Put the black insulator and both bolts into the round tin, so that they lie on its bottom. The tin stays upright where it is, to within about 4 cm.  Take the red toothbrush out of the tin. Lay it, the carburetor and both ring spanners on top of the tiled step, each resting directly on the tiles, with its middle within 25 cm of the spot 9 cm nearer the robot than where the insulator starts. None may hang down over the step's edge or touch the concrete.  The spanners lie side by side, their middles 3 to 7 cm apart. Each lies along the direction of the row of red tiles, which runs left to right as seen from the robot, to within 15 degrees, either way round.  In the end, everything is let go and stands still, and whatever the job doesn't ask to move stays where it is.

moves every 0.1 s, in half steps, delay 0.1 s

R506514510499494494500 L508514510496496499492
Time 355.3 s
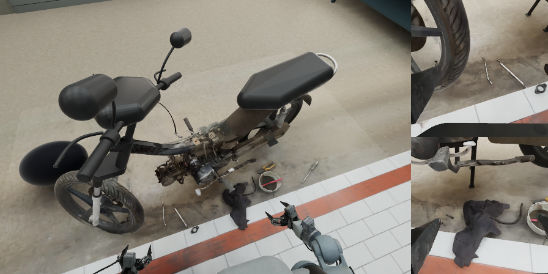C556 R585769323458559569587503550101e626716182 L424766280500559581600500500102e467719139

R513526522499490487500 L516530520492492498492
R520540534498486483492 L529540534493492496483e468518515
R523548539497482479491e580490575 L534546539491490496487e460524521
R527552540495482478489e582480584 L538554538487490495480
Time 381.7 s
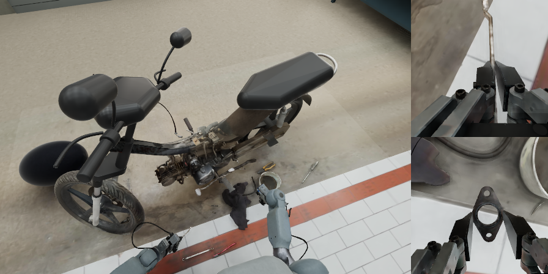C556 R599847356505596528581480555034e583763247 L466850295549578540563500422006e398717223

R544500556507522506490 L534490488502522499495e502504499
R542500554505522505490 L537490484502522499495e502506499
R546498557505522505490 L535492484500520498495
R545498559507524506490 L537492482500520498495
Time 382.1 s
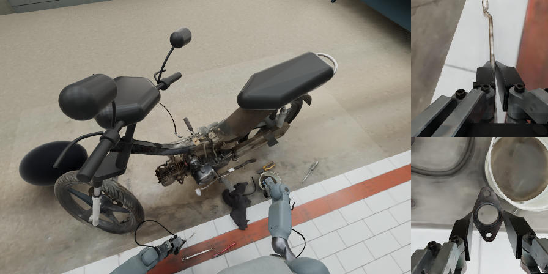C556 R608847368506595531589481541034e580762258 L472849291554578532550500414006e398718223

R546500555507524504490 L535492484502522499495
R542500554505522505490 L537490482503522497495
R542504556505522505490 L533498490502518499495
R543506558507522506490 L531506493500516498495
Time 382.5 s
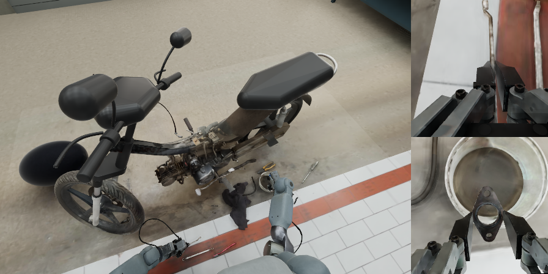C556 R618847380509593535595481525034e579758271 L478850286559577524538500407006e399719226

R530530546505516505490 L528516497500512498495
R524550537503512503490 L523522499502510500495
R505562520499506504490e505474555 L522522501502506500495
R498558508e508476543 L519520505
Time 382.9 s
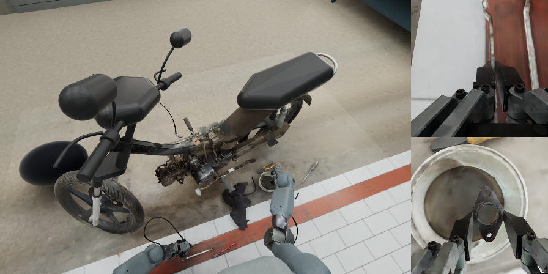C556 R624854388511592537597482516034e581754282 L483854285560577520531500405006e402722229

R495546505 L515516506
R496528501 L509508504
R495522503 L509504504
R500522508 L511506507
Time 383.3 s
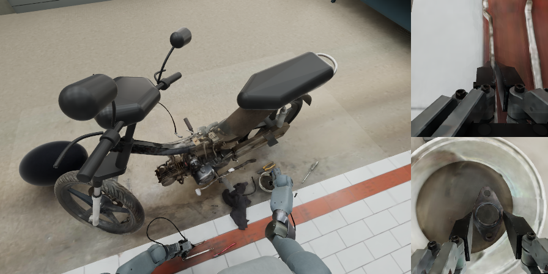C556 R624861389511593536597483516034e583750288 L484857286560577520531500405006e404725230

R501520506 L513506507e509514496
R497518505 L511504505e507512496
R497516503 L509502506
R497512503 L508500508
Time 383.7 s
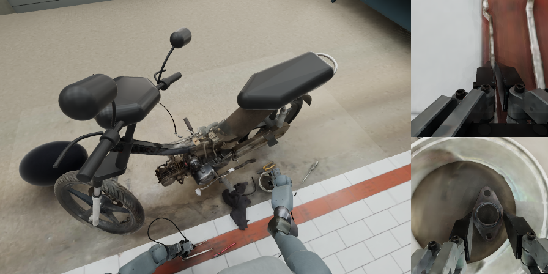C556 R624865390511593536597483516034e586747292 L485859286560577520531500405006e405727230

R497512503 L508500508
R497512505 L508500508
R499512504 L508500508
R498506501 L506498508
